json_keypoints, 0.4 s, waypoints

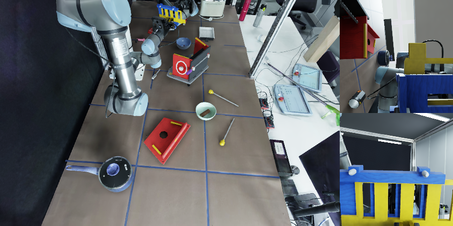R 330 58 387, 37 93 5, 93 -37 4, 22. L 343 111 369, -27 -94 -18, -9 -16 98, 9. Camera 404 -1125 1024, -3 57 -82, 100 7 1
{"right": {"points": [285.6, -53.9, 381.4, 309.9, 65.4, 386.1, 349.3, 49.7, 387.9]}, "left": {"points": [375.9, 224.5, 391.1, 341.7, 108.9, 383.3, 344.3, 113.6, 354.9]}}

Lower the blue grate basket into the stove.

{"right": {"points": [275.4, -49.3, 381.3, 310.2, 65.8, 386.4, 328.7, 58.4, 387.2]}, "left": {"points": [375.8, 224.5, 391.2, 342.0, 109.6, 379.1, 343.9, 112.9, 359.5]}}
